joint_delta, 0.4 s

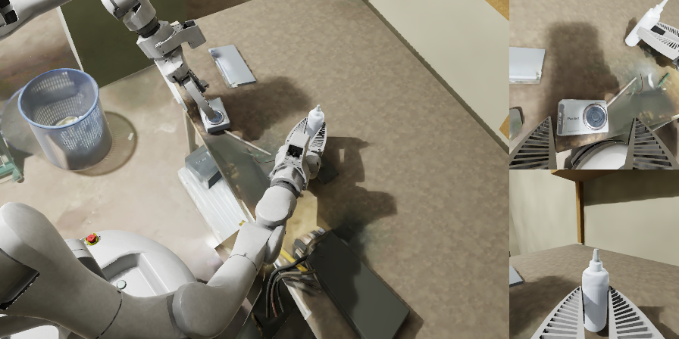R joints -20 -36 -61 -67 48 14 3, 718 -75 75, 83 51 -23, 53 -85 1, 37. L joints 19 44 25 -93 -89 79 20, 550 150 75, 28 -42 -86, -35 -88 32, 119. Camera 97 -619 1127, 34 42 -84, 79 -61 1

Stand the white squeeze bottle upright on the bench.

R494531501553496539508493 L322488704591384505614500
